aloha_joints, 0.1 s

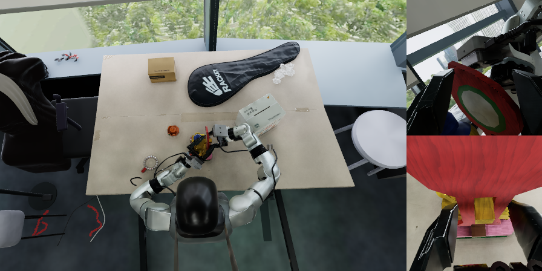R joints -62 -54 46 16 41 11 68, 306 -55 106, -5 84 -54, 100 5 -1, 48. L joints -31 39 -47 -26 -4 -3 15, 274 -47 190, 57 -75 33, -54 -65 -54, 54. Camera 3 -15 1039, 33 -2 -94, -6 -100 0
[-0.547, 0.685, -0.816, -0.453, -0.064, -0.044, 0.268, 0.66, -1.078, -0.948, 0.806, 0.276, 0.718, 0.194, 1.191, 0.58]

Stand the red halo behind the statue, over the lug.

[-0.548, 0.692, -0.811, -0.452, -0.074, -0.050, 0.266, 0.66, -1.078, -0.947, 0.806, 0.276, 0.718, 0.193, 1.191, 0.13]
